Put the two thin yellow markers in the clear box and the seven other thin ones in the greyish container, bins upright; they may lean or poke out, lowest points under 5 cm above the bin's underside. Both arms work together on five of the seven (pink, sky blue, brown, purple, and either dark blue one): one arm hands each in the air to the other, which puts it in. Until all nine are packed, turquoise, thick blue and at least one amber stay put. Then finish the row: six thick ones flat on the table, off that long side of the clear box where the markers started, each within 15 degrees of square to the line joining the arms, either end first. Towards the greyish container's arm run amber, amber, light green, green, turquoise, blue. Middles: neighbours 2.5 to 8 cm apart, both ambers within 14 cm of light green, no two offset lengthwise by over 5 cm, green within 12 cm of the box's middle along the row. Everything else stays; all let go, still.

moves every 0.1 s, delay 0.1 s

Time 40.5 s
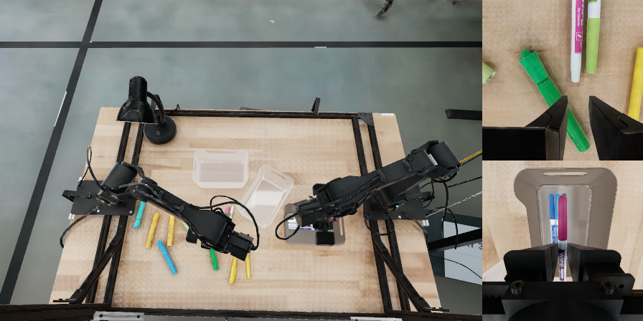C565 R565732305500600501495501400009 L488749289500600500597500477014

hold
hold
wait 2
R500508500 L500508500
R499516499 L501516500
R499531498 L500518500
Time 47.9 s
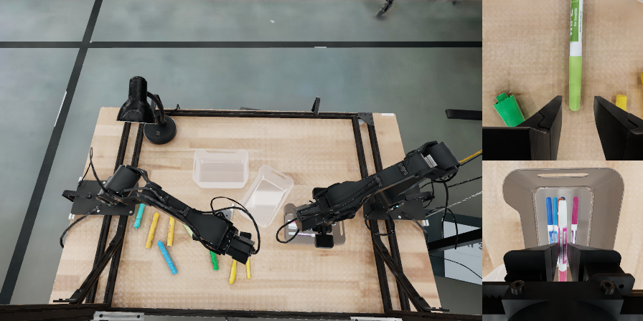C565 R566743304500600501494501400009 L494752296512597519598492482021

R499527500 L503515503
R499519499 L502514502
R500515499 L501510502
R499508500500500500516 L500504501500500500479
R500504500500500500516 L500501501501500500479
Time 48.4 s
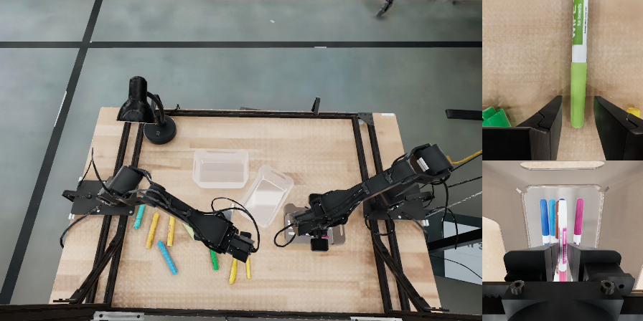C565 R566753304500600501495501400011 L495757297512597519598491482011

R500499500500500500513 L499500500500500500490
R500496500 L499500500500500500491
R499487500500501501500 L498491501500500501491
R499479500499502501500 L498482501
R489469501498513509510 L499460501
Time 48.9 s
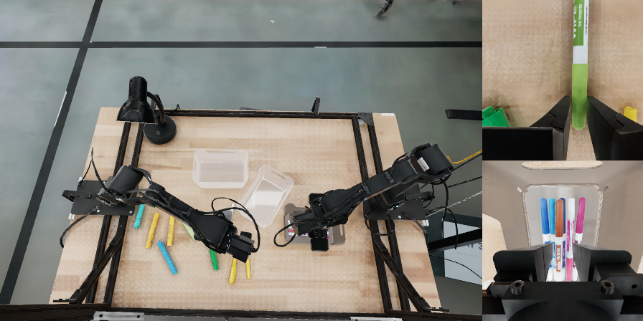C565 R565747304498600500492500400026 L495752297512597519598492482010

R480463503497524516510 L498444501
R470467504494534523506 L498434501500500498491
R465473504491538526500 L497433501500500496491
R457476502486539527500 L504449498500497483491
R451476501483537527500 L509465495500494471491
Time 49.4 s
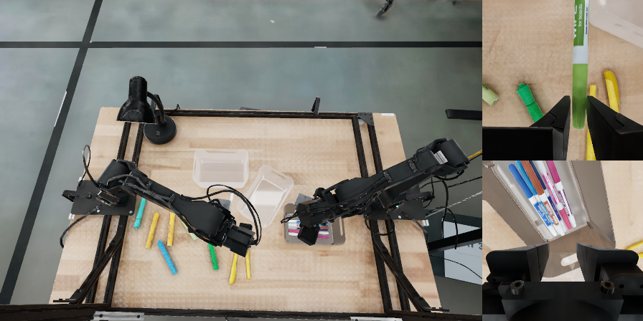C565 R550734306463593501445479419033 L495724297520596519597483483010

R444475499479535527500 L515484492498492459491
R439474498476534527500 L518494491496491454491
R438475496474529526500 L516499491495493457491
R439477496474525525500 L513497492495495462491
R448481496477519521500 L509497495497497473491
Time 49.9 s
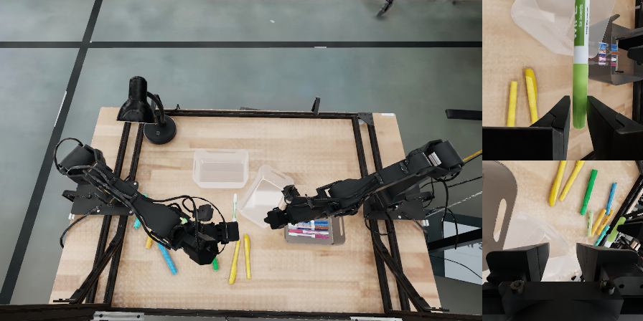C565 R520723305425567501436428473033 L502720293577561520563422496010

R457484496480515517500 L506498497498498483491
R472489497486509511500 L502500499499499493491
R482493499492505507500
R492496500497502503500
R497498500
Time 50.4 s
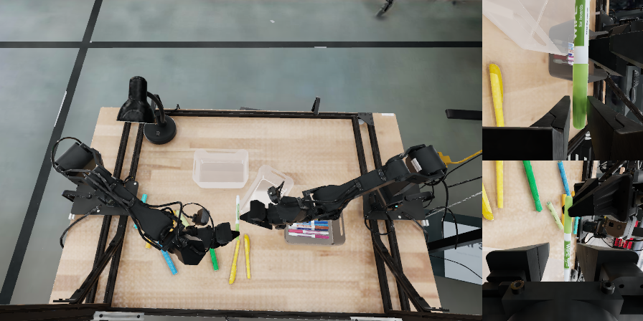C565 R506719304414552502448414499033 L504719292585549520550414499010

hold
hold
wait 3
R494503500
R487506499
R486509500
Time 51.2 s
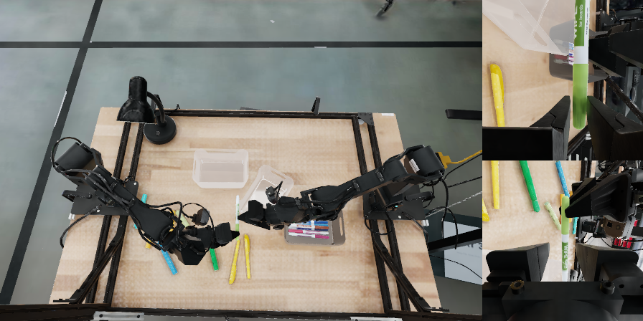C565 R503720304415552502448415499033 L503719292585549521550414498010

R487508500
R492505501500500500467
R496501501500500500467
R499500500500500500479
R500502500500500499492
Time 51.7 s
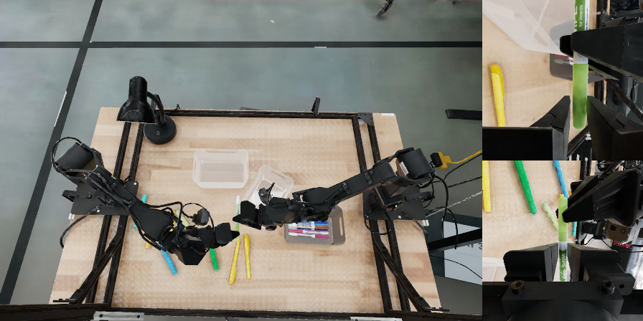C565 R500722304414552502448414500009 L503720292585549521551414498010

R500502500500500499492
R500501500500500500492
L500499499500500500516
R501502500 L499499499500500500516
R509499500501499498492 L491495497500501500513
